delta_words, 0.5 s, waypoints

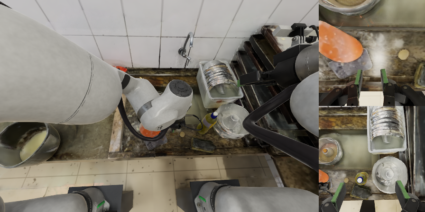R 326 323 292, -3 87 49, 100 0 6, 91. L 75 628 237, 0 100 1, 100 0 8, 39. Camera 864, 4 86 52, 100 -5 0

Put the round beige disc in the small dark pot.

L right 79 down 34 away 10 cw 2 open 1
